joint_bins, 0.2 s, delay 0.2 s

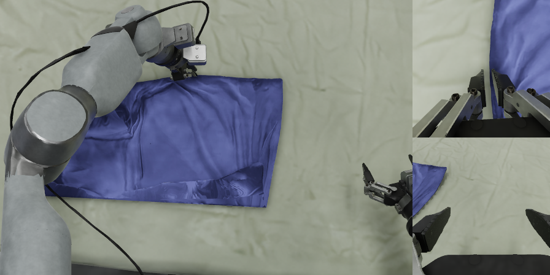R joints -94 59 44 106 23 -20 -20, 422 -332 148, 78 22 -58, 27 -96 1, 100. L joints -6 -78 87 -29 -49 7 46, 629 98 33, 11 -32 -94, -98 -17 -6, 11. Camera 145 28 1304, 25 2 -97, 8 -100 0

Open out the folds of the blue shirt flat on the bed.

128 128 128 128 128 128 128 255 128 128 128 129 128 128 128 50
